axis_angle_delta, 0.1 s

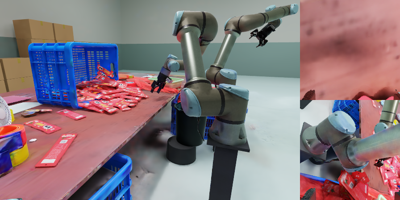R -178 -669 845, 58 58 -57, 69 1 72, 88. L 534 -226 452, 44 10 -89, 26 94 23, 87. Camera 62 1084 790, 35 -90 -28, -93 -36 0

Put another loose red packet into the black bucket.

right position: 0.0 0.0 0.0; gripper: 8.8
left position: 10.5 0.5 1.3; rotation: -0.29 -0.70 0.65 17.4; gripper: 8.8
